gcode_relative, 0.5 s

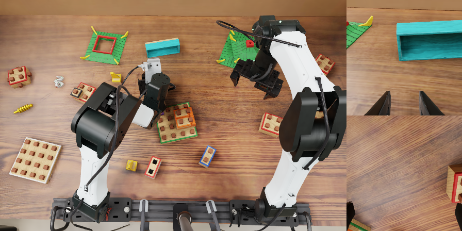R 366 -221 112, -10 2 -99, -48 -88 3, 93. L 476 109 36, 92 16 -37, 16 -99 -3, 26. Camera -7 14 837, 36 2 -93, 2 -100 -1

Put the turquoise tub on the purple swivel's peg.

T1 G91 G1 X-12.8 Y-66.3 Z7.8 A0.7 B0.9 C-13.5 S94.8
T2 G91 G1 X0.9 Y-0.9 Z0.9 A-0.3 B-0.2 C0.0 S25.5
